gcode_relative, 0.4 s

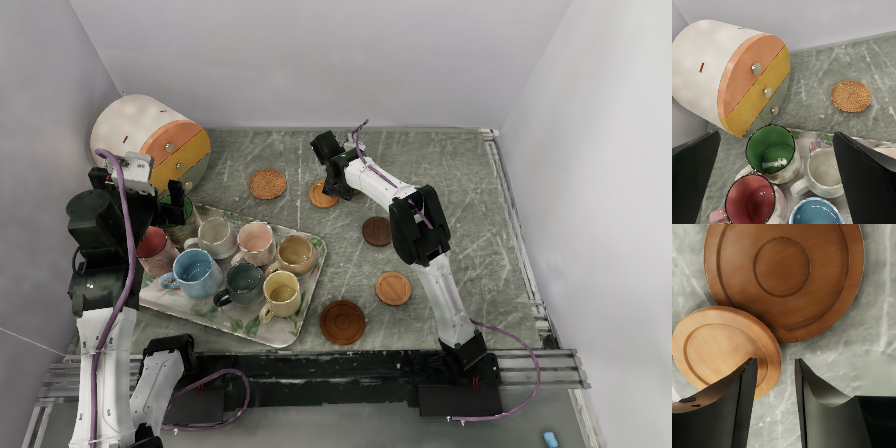R 482 -50 32, 52 -11 -85, -31 -95 -6, 30. L 283 320 332, 99 -5 -15, -8 -98 -16, 92. Camera -177 5 958, 51 -4 -86, -2 -100 4

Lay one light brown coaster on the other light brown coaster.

T1 G91 G1 X-0.1 Y-0.1 Z-8.8 A0.1 B0.0 C0.0 S29.5
